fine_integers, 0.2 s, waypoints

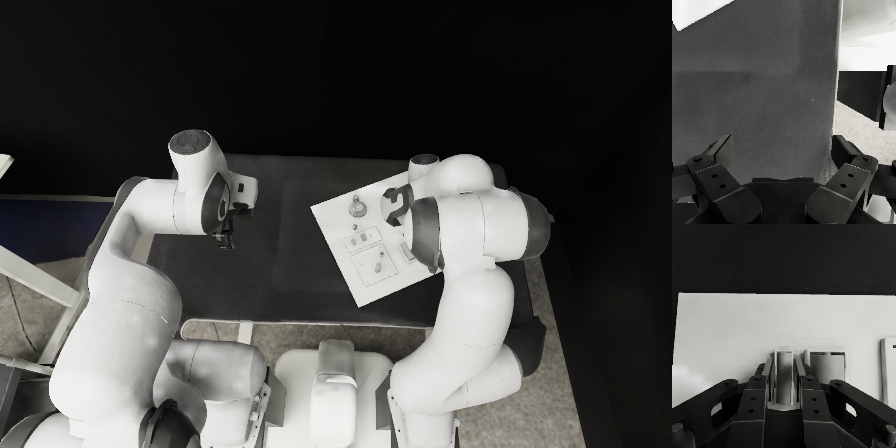R 432 -281 44, -31 -15 -94, -44 90 0, 18. L 329 243 318, 1 0 -100, -100 0 -1, 85. Camera -122 -15 1177, 48 1 -88, 3 -100 1
43153,-28102,4428,6284,-27298,1124,1823,32893,24268,31794,-22127,22196,-159,8494

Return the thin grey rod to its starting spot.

43152,-28102,4149,6182,-27320,1137,1813,32894,24266,31795,-22127,22196,-160,8499
